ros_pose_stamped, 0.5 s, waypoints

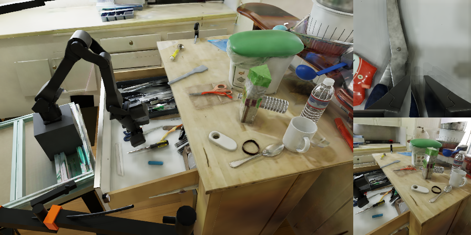R 315 -86 -167, 37 14 -92, -11 -98 -19, 10. Camera 147 -796 587, 34 66 -68, 89 -46 -1
pose: {position: {x: 0.3155, y: -0.0857, z: -0.1672}, orientation: {x: -0.977, y: 0.070, z: -0.182, w: 0.082}}
gripper: {position: 0.0102}

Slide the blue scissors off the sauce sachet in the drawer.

pose: {position: {x: 0.3386, y: -0.0665, z: -0.1734}, orientation: {x: -0.979, y: 0.113, z: -0.169, w: 0.018}}
gripper: {position: 0.0313}
